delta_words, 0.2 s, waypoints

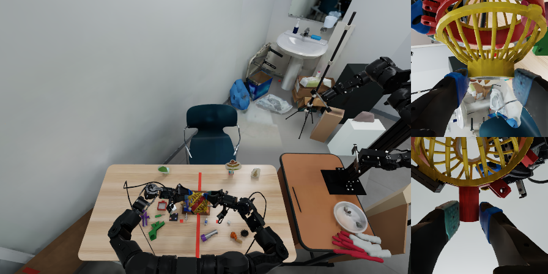R -5 959 400, -89 23 39, -44 -59 -68, 16. L -87 1000 411, 92 38 6, -37 92 -10, 41. Camera 1273, -1 78 62, 100 1 0

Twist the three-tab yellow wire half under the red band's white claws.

R right 0 close 16 L right 3 down 1 near 3 tipaway 1 close 41
